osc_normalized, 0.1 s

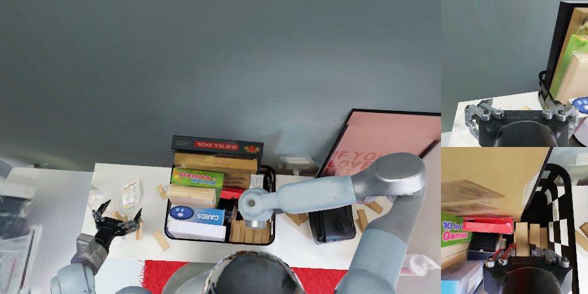R 325 -58 92, 18 -1 -98, -8 -100 -1, 22. L 305 339 221, 80 -21 -56, -24 -97 1, 104. Camera 73 39 1284, 37 1 -93, 1 -100 0

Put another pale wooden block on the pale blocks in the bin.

[0.005, 0.009, -0.050, 0.000, 0.000, 0.000, 0.78, 0.000, 0.000, 0.000, 0.000, 0.000, 0.000, -1.00]
